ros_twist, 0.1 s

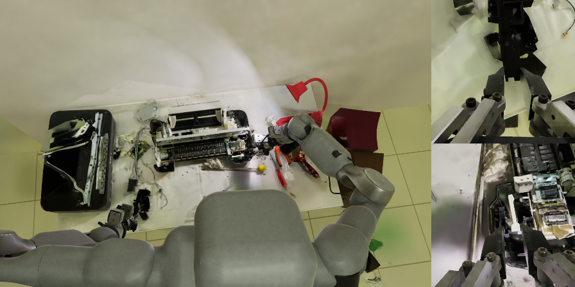R 455 -110 63, -8 61 -79, 99 11 -1, 20. L 200 358 69, 42 -12 -90, -29 -96 -1, 17. Camera 16 54 1423, 34 -2 -94, -2 -100 1

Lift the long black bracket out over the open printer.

right_twist: {linear: {x: 0.020, y: -0.020, z: 0.032}, angular: {x: 0.01, y: -0.03, z: -0.02}}
right_gripper: {position: 0.021}
left_twist: {linear: {x: 0.011, y: -0.009, z: 0.030}, angular: {x: -0.02, y: -0.03, z: 0.02}}
left_gripper: {position: 0.000}
